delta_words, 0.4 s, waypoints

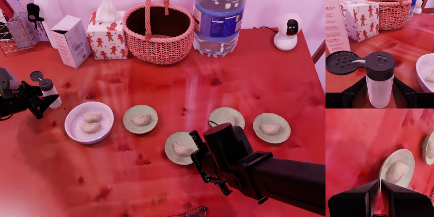R 63 683 350, -36 79 50, -46 -62 64, 5. L -353 657 566, 69 36 62, 68 -3 -73, 37. Camera 708, -3 79 61, 100 3 0

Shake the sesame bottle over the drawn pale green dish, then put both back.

R near 1 tipaway 0 close 5 L right 73 up 65 near 31 tipaway 2 ccw 2 close 37
